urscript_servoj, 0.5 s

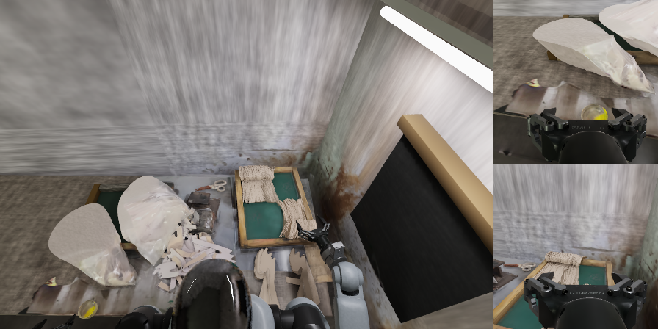R joints -104 58 70 133 42 -33 -22, 425 -346 272, 93 25 -27, 26 -97 0, 102. L joints 137 -75 -108 -101 -32 23 58, 83 661 131, 71 11 -69, 13 -99 -2, 102. Camera -69 -49 1231, 65 -3 -76, -2 -100 2
servoj([-1.8178, 1.0114, 1.2198, 2.3148, 0.7278, -0.5696, -0.3838]) # right
rq_move(0) # right
servoj([2.3952, -1.3075, -1.8845, -1.7577, -0.5509, 0.4072, 1.0184]) # left
rq_move(0) # left

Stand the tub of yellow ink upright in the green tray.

servoj([2.3689, -1.3858, -1.8630, -1.6659, -0.4696, 0.3514, 1.0522]) # left
